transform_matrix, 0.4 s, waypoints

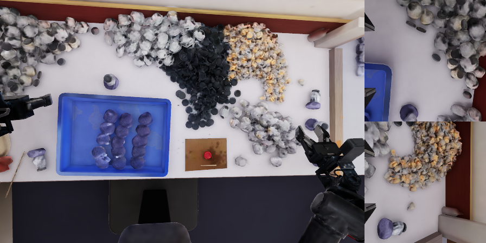R 279 -532 163, 74 3 -67, 3 -100 -1, 63. L 373 350 166, 30 -12 -95, 6 -99 14, 77. Camera 322 -5 854, -2 -12 -99, 0 -99 12
right matrix: 0.669 0.026 0.743 0.279 0.010 -1.000 0.026 -0.532 0.743 -0.010 -0.669 0.163; gripper: 0.063
left matrix: 0.951 0.056 0.304 0.373 0.095 -0.989 -0.115 0.350 0.294 0.139 -0.946 0.166; gripper: 0.077

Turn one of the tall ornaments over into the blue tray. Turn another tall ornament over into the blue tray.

right matrix: 0.710 -0.106 0.696 0.144 -0.081 -0.994 -0.068 -0.632 0.700 -0.008 -0.715 0.157; gripper: 0.062
left matrix: 0.974 0.165 -0.155 0.283 0.147 -0.982 -0.119 0.414 -0.172 0.093 -0.981 0.147; gripper: 0.076
